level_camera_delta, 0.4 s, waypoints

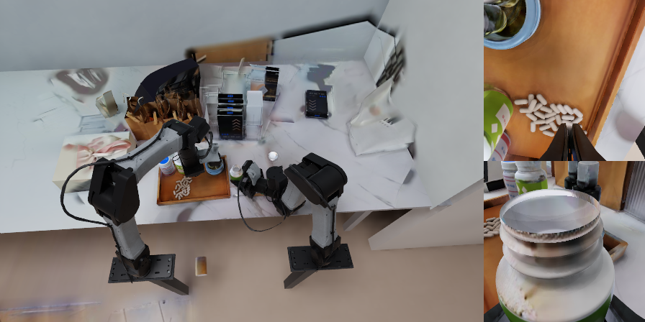R -23 857 473, -84 25 48, 50 1 87, 48. L -172 807 462, 3 100 2, 34 1 -94, 5. Camera 923, 0 84 54, 100 0 0

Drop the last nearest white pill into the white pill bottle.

R500500500500500500490 L612446510490484485496
